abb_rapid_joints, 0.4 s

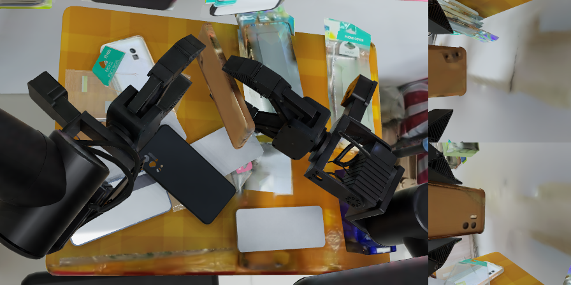R joints 11 -42 18 -123 -127 18 -8, 396 -28 185, 58 80 -14, -17 -4 -98, 77. L joints -102 30 -149 -131 -152 -36 -67, 428 2 179, 72 -69 -9, 17 4 98, 100. Camera 154 194 903, 19 -27 -94, -6 -96 27
T_ROB_R: MoveAbsJ [11.2,-42.0,18.4,-123.4,-126.9,17.6,-8.1], vmax, fine, tool0;
T_ROB_R: g_MoveTo 76.8;
T_ROB_L: MoveAbsJ [-102.2,30.3,-149.1,-130.7,-152.3,-35.5,-67.5], vmax, fine, tool0;
T_ROB_L: g_MoveTo 99.6;

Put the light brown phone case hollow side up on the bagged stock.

T_ROB_R: MoveAbsJ [11.2,-42.0,18.3,-123.4,-126.9,17.6,-8.2], vmax, fine, tool0;
T_ROB_R: g_MoveTo 67.9;
T_ROB_L: MoveAbsJ [-102.6,31.0,-150.0,-131.4,-152.6,-35.3,-67.8], vmax, fine, tool0;
T_ROB_L: g_MoveTo 99.4;
